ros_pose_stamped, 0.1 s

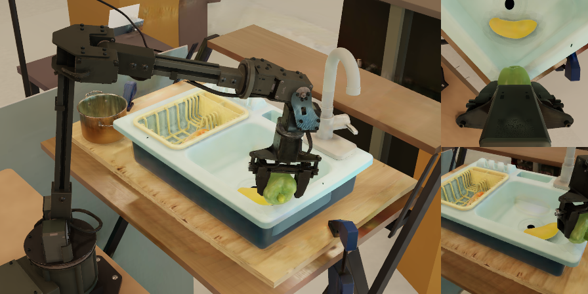R 275 -156 122, -9 6 -99, 79 -61 -11, 46. Camera -275 -656 665, 55 63 -54, 76 -65 1
pose: {position: {x: 0.2749, y: -0.1563, z: 0.1219}, orientation: {x: -0.896, y: -0.442, z: 0.026, w: 0.046}}
gripper: {position: 0.0463}

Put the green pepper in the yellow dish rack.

pose: {position: {x: 0.2745, y: -0.1561, z: 0.1337}, orientation: {x: -0.898, y: -0.439, z: 0.022, w: 0.037}}
gripper: {position: 0.0029}
